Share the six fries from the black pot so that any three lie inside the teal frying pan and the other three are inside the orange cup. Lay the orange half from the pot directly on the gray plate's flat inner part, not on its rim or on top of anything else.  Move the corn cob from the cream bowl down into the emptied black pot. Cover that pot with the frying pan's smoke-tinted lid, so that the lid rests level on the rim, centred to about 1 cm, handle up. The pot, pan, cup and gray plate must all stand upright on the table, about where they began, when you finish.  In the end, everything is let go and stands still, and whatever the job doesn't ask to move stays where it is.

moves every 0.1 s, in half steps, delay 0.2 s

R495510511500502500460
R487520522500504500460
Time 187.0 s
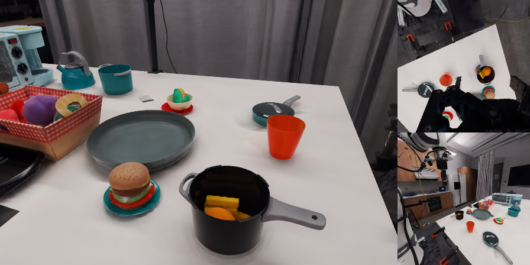C530 R556479319493599492436489424088e679415302

R480546555501508498460
R474568583501512498460
R475594617502516496469
R477608636503518495479
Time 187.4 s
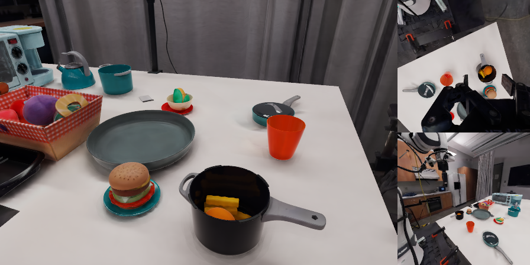C530 R555482322493599492434489426059e677414302

R481616647503518495490
R481618649503518495500
R482620648503518495500
R481620647501518494500
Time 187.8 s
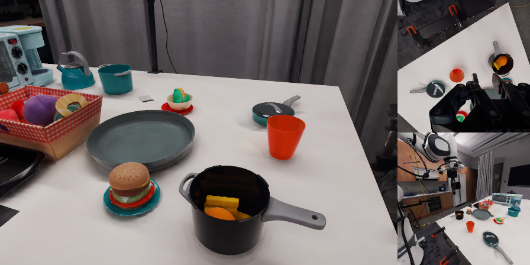C530 R552498341493600494426491433033e667409303

R481620647501518494500
R478622648501518494500
R477622649501518494500
R474620650501518494500
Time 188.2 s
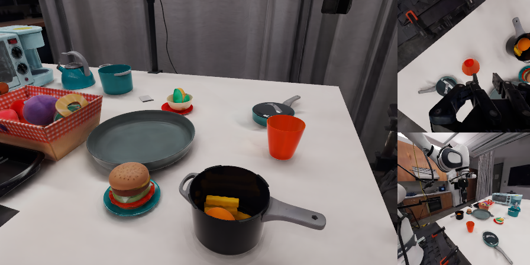C530 R550515362494600496419493442034e650403311

R471620653501518494500
R470620655501518494500
R469624657501518494500
R468626658501520494500
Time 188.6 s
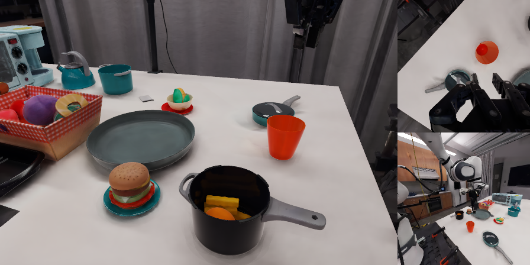C530 R549532383496600498413495451034e631401325

R469622652501520494500
R469618648501520494500
R472602629503518495500
R473588612503516495500
